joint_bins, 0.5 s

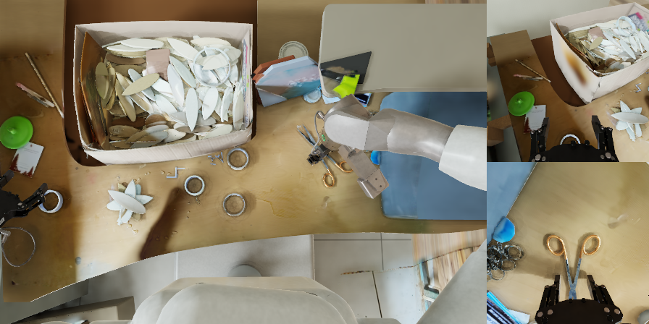R joints 85 44 -118 -101 -59 -56 35, 346 -187 18, 0 1 -100, -59 81 1, 45. L joints 57 23 -56 -120 -25 22 -55, 259 445 145, 76 -29 -58, -35 -94 2, 70. Camera 152 1 988, 17 0 -98, 0 -100 0

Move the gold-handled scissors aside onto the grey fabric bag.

133 124 118 130 126 134 122 158 128 128 128 128 128 128 128 255
